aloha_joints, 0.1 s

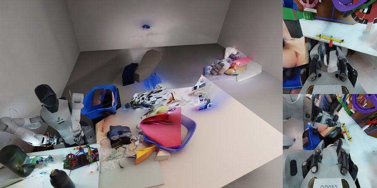R joints -117 57 108 -130 72 -24 13, 314 -14 296, 12 85 -51, 51 -49 -70, 42. L joints -54 -82 64 -117 -96 18 -20, 358 108 190, 14 -9 -99, -2 -100 9, 40. Camera 1532 217 1658, -66 42 -62, 53 85 0
[-0.935, -1.436, 1.110, -2.047, -1.676, 0.306, -0.348, 0.32, -2.035, 0.990, 1.888, -2.267, 1.249, -0.420, 0.232, 0.34]

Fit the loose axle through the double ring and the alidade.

[-0.874, -1.532, 1.085, -2.055, -1.540, 0.258, -0.389, 0.33, -2.003, 0.964, 1.863, -2.229, 1.186, -0.490, 0.340, 0.35]
